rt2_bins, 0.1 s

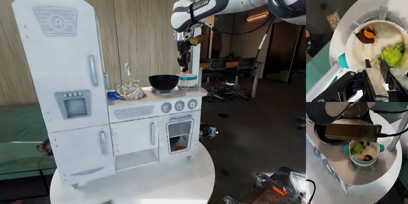R 691 -67 353, 10 -21 -97, -42 88 -23, 22. Camera -5 536 453, 83 -45 -31, -48 -87 -3

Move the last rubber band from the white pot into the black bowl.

0 128 128 128 128 128 128 220
